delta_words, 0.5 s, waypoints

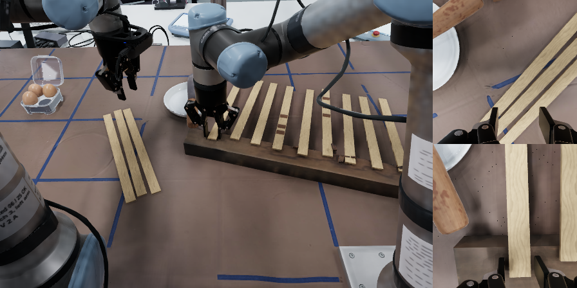R -26 540 570, 0 100 0, 96 0 -27, 36. L -248 450 642, 0 100 0, -43 0 -90, 45. Camera 601, -2 71 70, 100 3 0

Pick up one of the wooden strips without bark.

R down 7 tipaway 0 close 1 L right 0 tipaway 0 open 1
